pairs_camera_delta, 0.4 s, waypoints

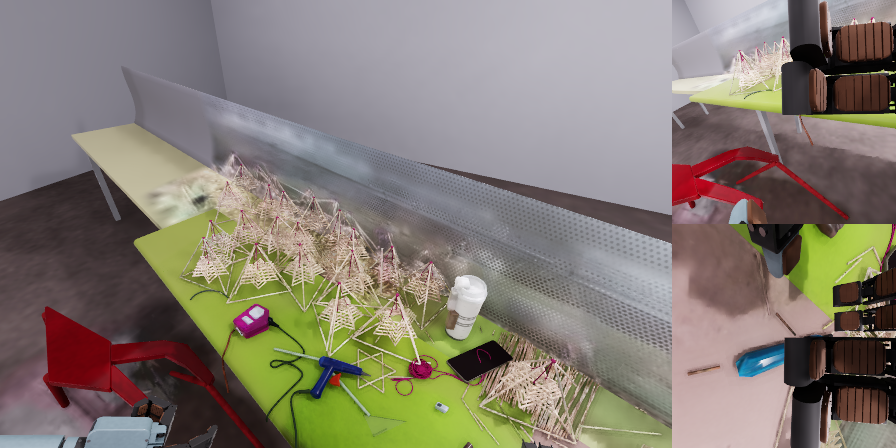R 358 490 587, 12 79 60, -66 52 -55, 52, tips -73 -70 111, -83 -131 118, -62 -145 116, -14 -82 62, 5 -92 53. L -370 417 651, -32 -7 94, 94 -10 31, 147, tips -81 47 121, -118 210 87, -92 222 82, -12 82 61, 8 92 52. Base. Camera 788, 1 -83 -55

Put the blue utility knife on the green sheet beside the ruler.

R: position x=+47 y=+7 z=-10 rotation rx=-0.5 ry=+25.5 rz=+16.2 grip=+2 thumb thumb_x=+1 thumb_y=+0 thumb_z=+0 index index_x=+0 index_y=+0 index_z=+0 middle middle_x=+0 middle_y=+0 middle_z=+0 ring ring_x=+0 ring_y=+0 ring_z=-1 | L: position x=+0 y=+0 z=+0 grip=+1 thumb thumb_x=+0 thumb_y=+0 thumb_z=+0 middle middle_x=+0 middle_y=+0 middle_z=+0 ring ring_x=+0 ring_y=+0 ring_z=+0 little little_x=+0 little_y=+0 little_z=+0 | base forward=+0 left=+0 turn_left=+0.0
